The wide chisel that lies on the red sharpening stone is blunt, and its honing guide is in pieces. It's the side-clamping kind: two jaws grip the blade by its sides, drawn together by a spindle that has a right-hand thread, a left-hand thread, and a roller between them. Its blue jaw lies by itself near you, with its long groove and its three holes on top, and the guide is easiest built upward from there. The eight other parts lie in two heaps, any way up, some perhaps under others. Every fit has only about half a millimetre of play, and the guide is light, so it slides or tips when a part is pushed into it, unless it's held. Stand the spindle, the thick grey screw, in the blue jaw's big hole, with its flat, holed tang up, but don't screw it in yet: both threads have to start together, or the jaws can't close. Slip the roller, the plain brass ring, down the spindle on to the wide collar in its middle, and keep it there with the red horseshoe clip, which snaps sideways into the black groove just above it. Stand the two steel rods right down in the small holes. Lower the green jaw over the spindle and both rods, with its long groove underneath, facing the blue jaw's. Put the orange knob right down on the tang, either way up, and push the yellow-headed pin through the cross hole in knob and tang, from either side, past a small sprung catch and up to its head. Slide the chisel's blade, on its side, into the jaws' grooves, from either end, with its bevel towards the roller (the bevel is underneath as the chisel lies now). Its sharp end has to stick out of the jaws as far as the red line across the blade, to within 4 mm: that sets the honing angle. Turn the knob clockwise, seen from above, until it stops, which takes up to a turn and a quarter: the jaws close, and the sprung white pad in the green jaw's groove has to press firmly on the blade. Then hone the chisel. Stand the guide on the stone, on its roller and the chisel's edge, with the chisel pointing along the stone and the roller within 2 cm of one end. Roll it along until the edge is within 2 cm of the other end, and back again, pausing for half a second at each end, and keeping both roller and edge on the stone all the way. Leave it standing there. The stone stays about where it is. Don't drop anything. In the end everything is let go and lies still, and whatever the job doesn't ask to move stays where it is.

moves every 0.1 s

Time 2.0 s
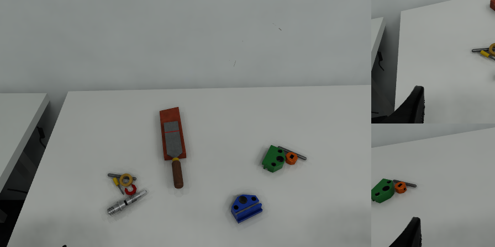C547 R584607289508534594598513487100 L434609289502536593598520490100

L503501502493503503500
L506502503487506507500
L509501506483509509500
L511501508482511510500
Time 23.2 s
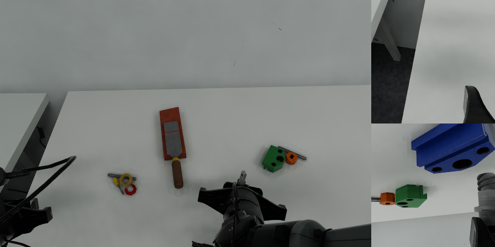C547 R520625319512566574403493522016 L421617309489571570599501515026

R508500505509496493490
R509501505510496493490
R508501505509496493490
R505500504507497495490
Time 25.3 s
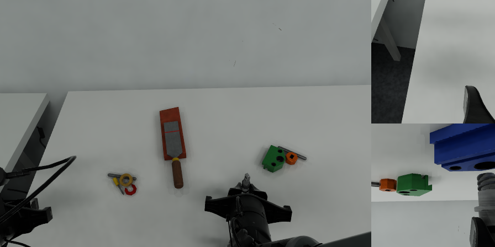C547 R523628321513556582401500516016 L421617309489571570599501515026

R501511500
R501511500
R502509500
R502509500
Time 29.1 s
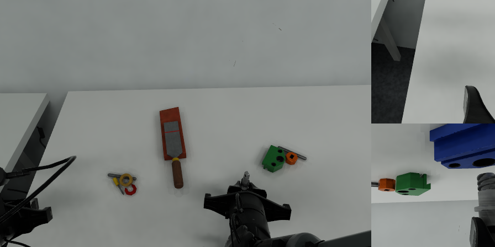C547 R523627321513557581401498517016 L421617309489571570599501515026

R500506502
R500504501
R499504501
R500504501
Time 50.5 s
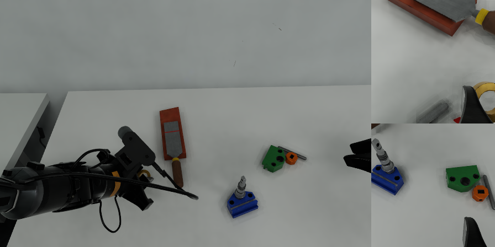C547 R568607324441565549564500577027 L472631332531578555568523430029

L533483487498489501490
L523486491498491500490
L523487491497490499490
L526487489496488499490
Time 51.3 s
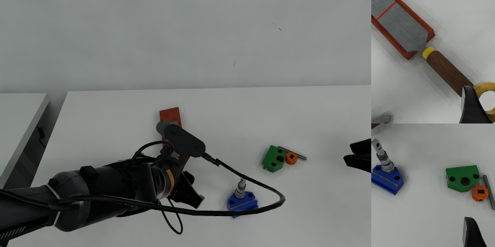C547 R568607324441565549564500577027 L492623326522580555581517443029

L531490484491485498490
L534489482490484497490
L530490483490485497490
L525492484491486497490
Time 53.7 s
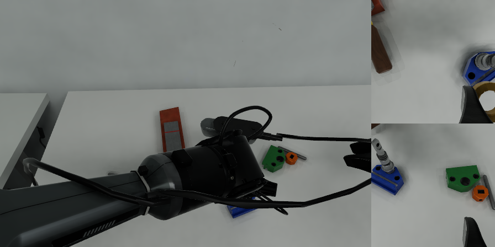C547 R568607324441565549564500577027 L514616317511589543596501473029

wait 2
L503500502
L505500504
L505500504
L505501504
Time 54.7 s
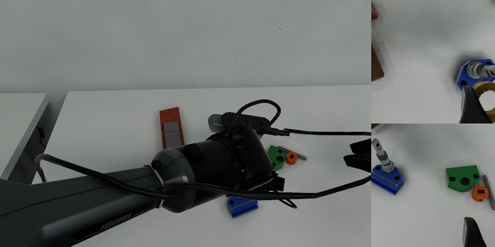C547 R568607324441565549564500577027 L517615319512589544596501473029

L504502505500500502490
L504502505
L505502505
L504501504
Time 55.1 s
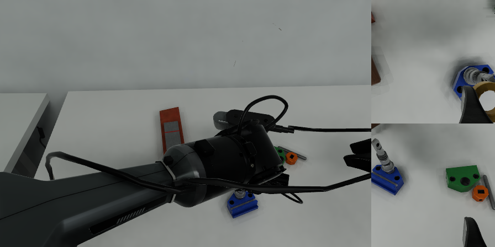C547 R568607324441565549564500577027 L519616320510589544596502474029

L505501504
L505501505
L505502504
L505502505501501502490
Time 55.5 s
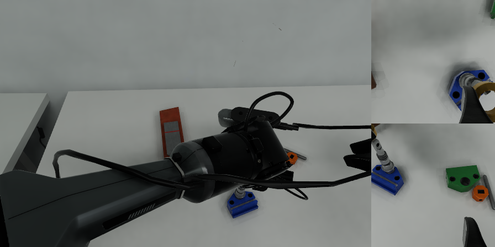C547 R568607324441565549564500577027 L521616322510589544596502473029

L505502505
L504501504
L501503504
L498505505
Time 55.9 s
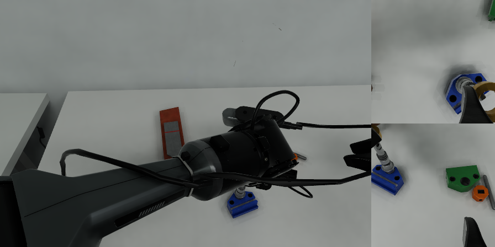C547 R568607324441565549564500577027 L522616322510589544596503474029

L498505504
L498503504
L498502504
L498502504
L498502504
L498502504
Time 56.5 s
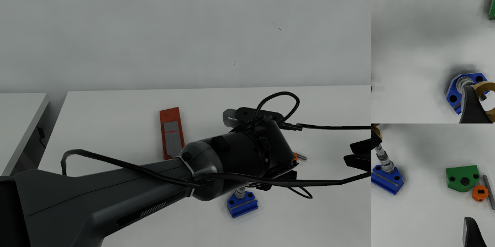C547 R568607324441565549564500577027 L523617323510590544596503473029

L498505504
L498508503
L498509502
L498509501
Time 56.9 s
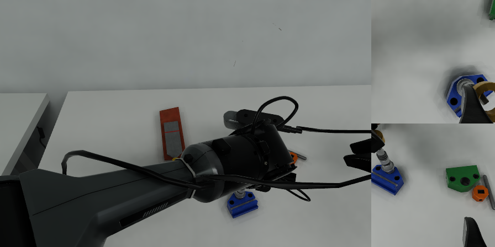C547 R568607324441565549564500577027 L523619323510589544596503472029

L498509501
L499509501
L499509501
L499510501
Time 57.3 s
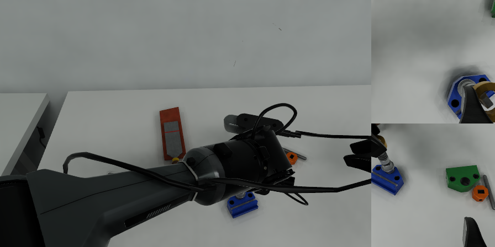C547 R568607324441565549564500577027 L523621323510589544596504471029

L498509501
L498509501
L498509502
L498509502
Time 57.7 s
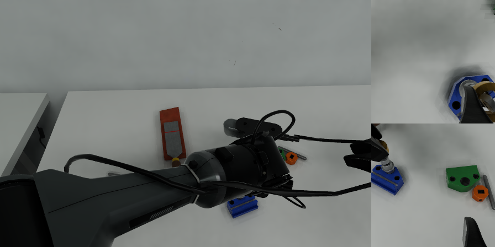C547 R568607324441565549564500577027 L523624323510589544596504471029

L498509501
L498510501
L498509501
L498510501
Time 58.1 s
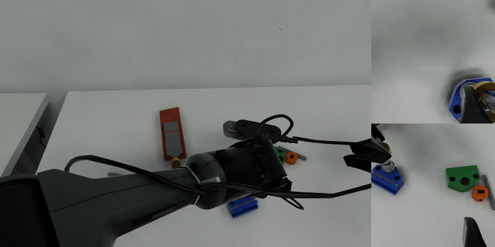C547 R568607324441565549564500577027 L523625324511589545596503471029

L498513500
L498514499
L497517498
L497519497498498502490
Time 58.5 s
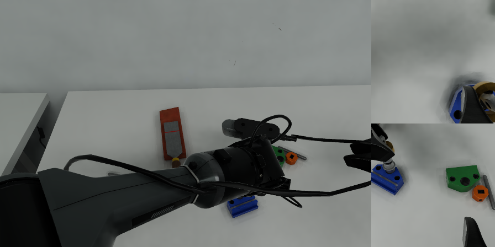C547 R568607324441565549564500577027 L523625325511588546596503471029

L497520496498498502490
L496523496497499502490
L496526495497499502490
L500500500500500500490
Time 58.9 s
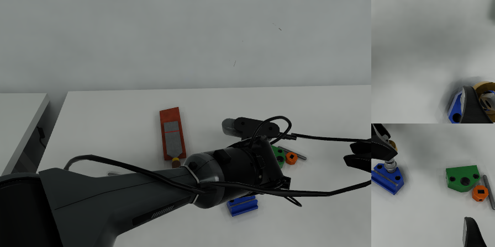C547 R568607324441565549564500577027 L523625326512587548596502472029

L500500500
L499503499
L499503499
L499498497
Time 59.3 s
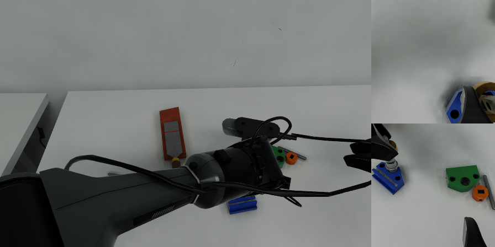C547 R568607324441565549564500577027 L523625326512587548596502471029

L499493495
L498492493497500501490
L498492491496500502490
L498491490496500502490
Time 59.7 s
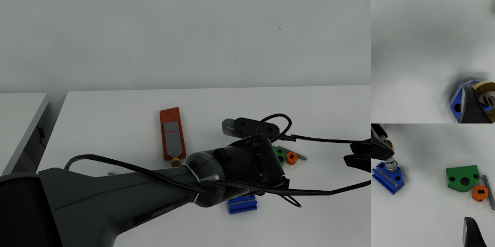C547 R568607324441565549564500577027 L522625325510589546596504471029

L498492491496499501490
L499492493
L501493495
L501493496
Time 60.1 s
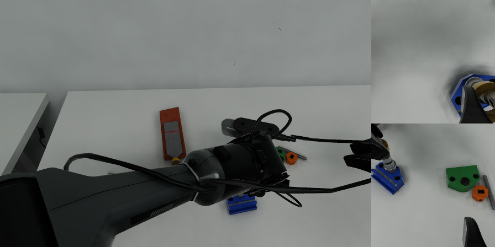C547 R568607324441565549564500577027 L521624324508590543596505471029

L502494497
L502494497
L502495497
L501496497
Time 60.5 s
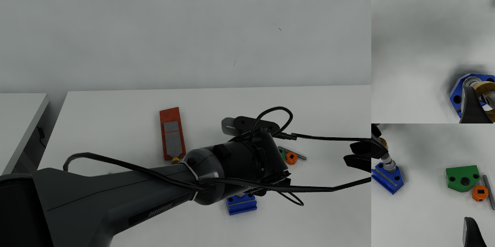C547 R568607324441565549564500577027 L522623323509590543596504472029

L501498499
hold
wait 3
L499503502501500499490
L498505505
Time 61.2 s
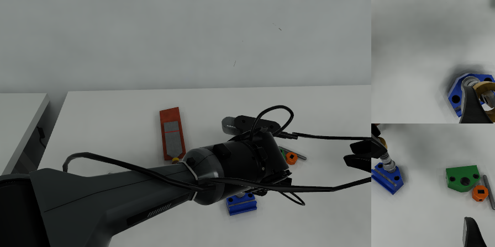C547 R568607324441565549564500577027 L522623323509590543596504472029

L499505504
L498507504
L497509503
L496509503
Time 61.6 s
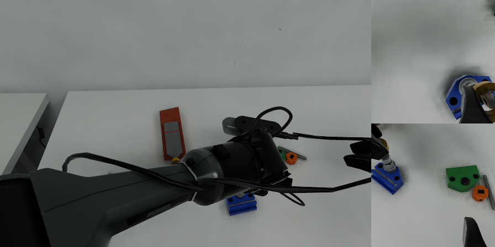C547 R568607324441565549564500577027 L523623323511589543596503471029

L496508503
L496507504
L497506504
L497506503
L497506503
L497508503
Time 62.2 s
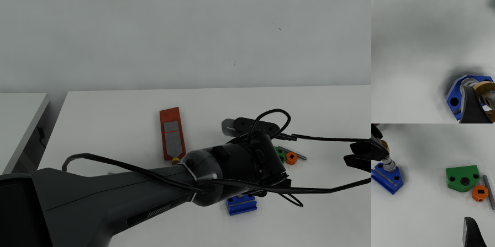C547 R568607324441565549564500577027 L522624323511589543596503471029

L497508503
L499508502
L499508502
L499511501
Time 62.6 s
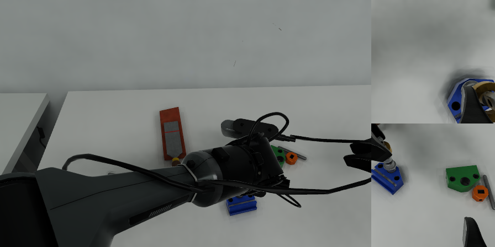C547 R568607324441565549564500577027 L522625324511589544596502471029

L499513500
L498515499
L498517498
L497520497
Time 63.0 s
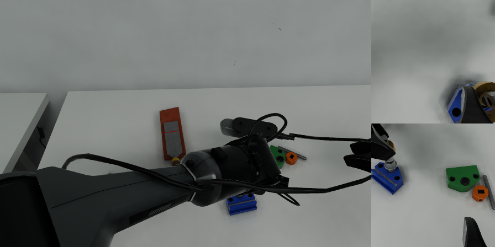C547 R568607324441565549564500577027 L523625326512588546596501471029

L497521496
L497524496498500502490
L500500500500500500490
L500500500
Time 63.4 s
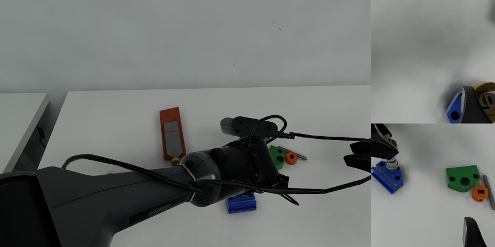C547 R568607324441565549564500577027 L523625327514587548596501471029

L499503498
L499503498
L499498497
L500492495
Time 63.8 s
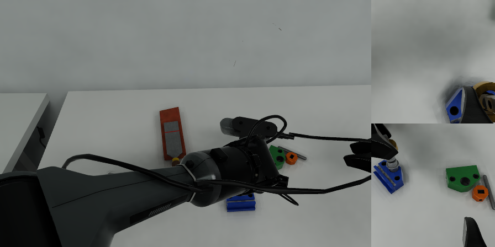C547 R568607324441565549564500577027 L523625327513587547596502471029

L499492493497500501490
L498491492497500502490
L499491491497501502490
L500490492
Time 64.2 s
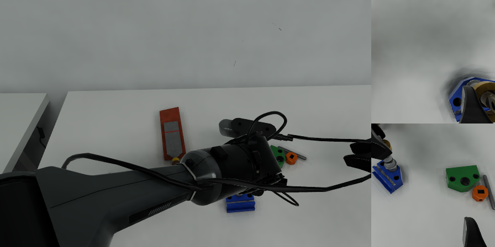C547 R568607324441565549564500577027 L521625325510589544596504472029

L501491494
L502491496
L503492497
L502493498
L503493497
L503493498
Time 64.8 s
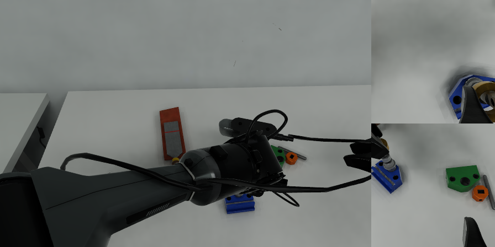C547 R568607324441565549564500577027 L521624324509589544596504471029

L502494498
L502496499
L501498499
hold
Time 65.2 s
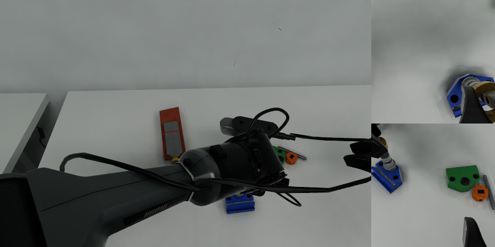C547 R568607324441565549564500577027 L521623324510589544596503471029

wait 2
L500501502
L499503504499499499490
L499505504
L498507504
L498507504
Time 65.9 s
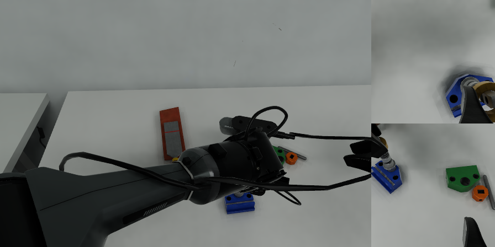C547 R568607324441565549564500577027 L522623324511590543596502471029

L499506504
L498507503
L498507503
L498507503
L498507503
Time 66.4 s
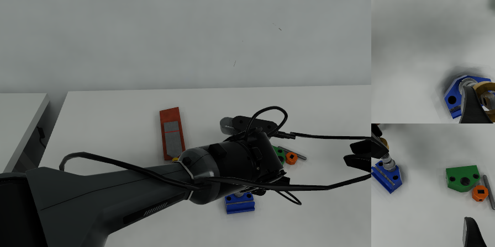C547 R568607324441565549564500577027 L522623324511589543596502471029

L498506502
L498505501
L498503500
hold
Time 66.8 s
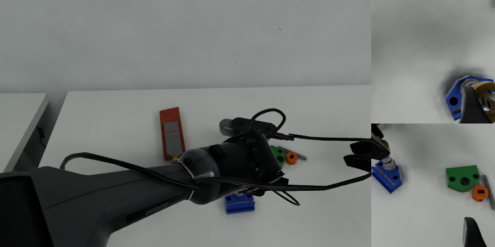C547 R568607324441565549564500577027 L522625324511590543596502471029

hold
hold
hold
L500500501
L499501501499501500490
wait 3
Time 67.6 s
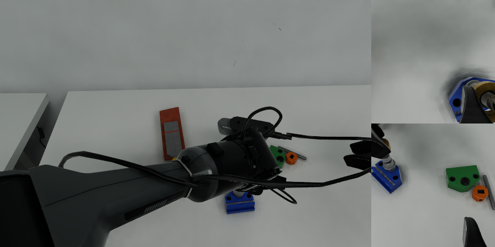C547 R568607324441565549564500577027 L521625325511590543596502471029

hold
hold
hold
L500502501
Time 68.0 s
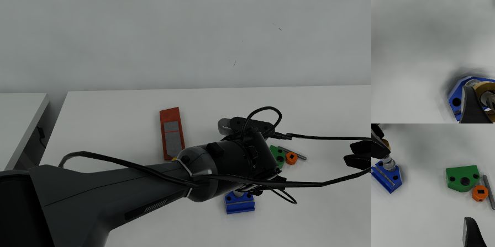C547 R568607324441565549564500577027 L521625324511590542596502471029

L500504501
L500506501
L500508500
L500509501
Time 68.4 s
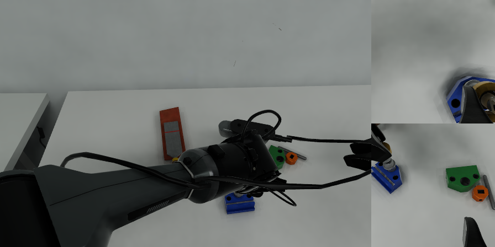C547 R568607324441565549564500577027 L521627324512590542595501470029

L500509501
L500508501
L500508501
L499508502
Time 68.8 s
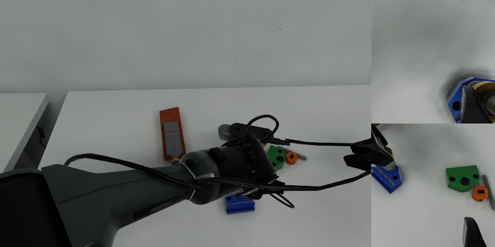C547 R568607324441565549564500577027 L521630325512590541596501470029

L499507502
L499507502
L499508502
L499507502
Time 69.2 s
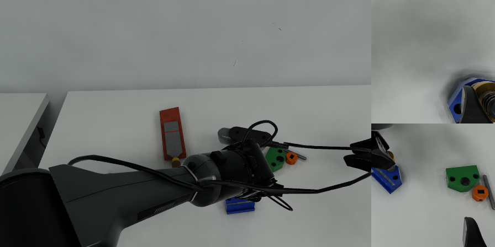C547 R568607324441565549564500577027 L521632325512590541596501471029

L499508503
L499509502
L499508502
L499504502
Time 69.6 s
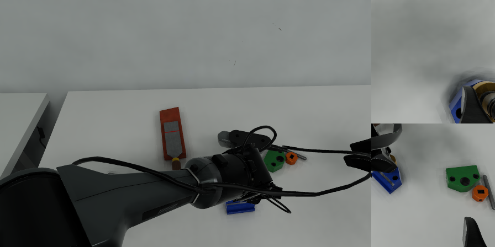C547 R568607324441565549564500577027 L522634325512590541596501471029

L499501502
L499501501
L499501501
L499501502
